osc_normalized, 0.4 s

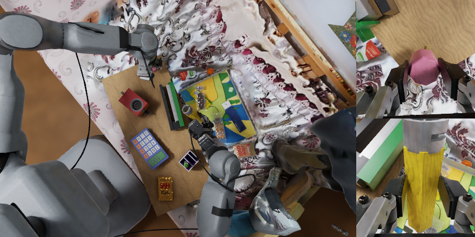R 521 -25 194, 17 62 -77, 96 5 26, 37. L 514 239 176, 1 -2 -100, -68 73 -2, 36. Camera 438 -45 1390, 2 5 -100, 78 -63 -1

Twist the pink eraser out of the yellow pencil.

[0.000, 0.000, 0.000, 0.000, 0.000, 0.000, 1.00, 0.000, 0.027, -0.105, 0.026, 0.011, 0.019, 1.00]
